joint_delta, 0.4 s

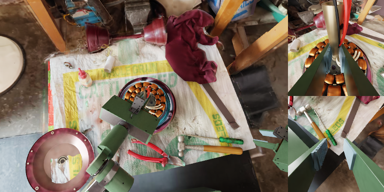R joints 113 -50 -99 -124 61 104 -7, 337 -323 129, 30 31 -90, 71 -70 0, 33. L joints -92 -96 143 -112 18 63 -17, 503 20 118, 69 -48 -55, -57 -82 0, 14. Camera 287 72 743, 34 -7 -94, -11 -99 4

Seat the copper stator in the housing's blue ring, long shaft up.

R499503500502501499496501 L503498498517503482497486
